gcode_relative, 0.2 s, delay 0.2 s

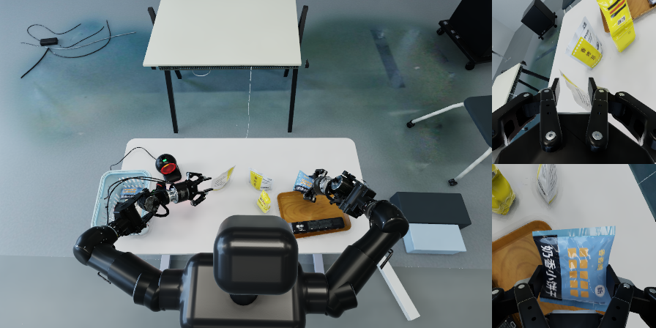R 468 -260 142, 41 31 -86, 87 -41 27, 76. L 432 153 206, 49 -75 -44, -76 -13 -64, 43. Camera -92 -5 1313, 49 1 -87, 3 -100 0

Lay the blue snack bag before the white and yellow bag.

T1 G91 G1 X-5.4 Y46.6 Z27.7 A2.7 B-4.8 C1.8 S35.6
T2 G91 G1 X-4.8 Y-14.7 Z7.5 A7.2 B-11.4 C-9.6 S51.9
